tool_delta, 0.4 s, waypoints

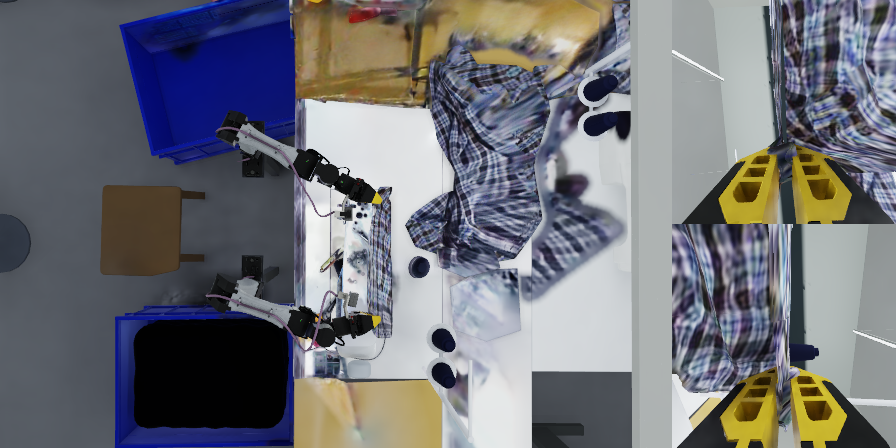R 128 1634 -256, 98 10 19, 11 -99 -4, 7. L 130 1616 101, 90 6 -43, -5 100 5, 9. Camera 2017, 0 100 2, 100 0 0

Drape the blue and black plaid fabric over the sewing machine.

R503472469493497494493 L515547469501499498491
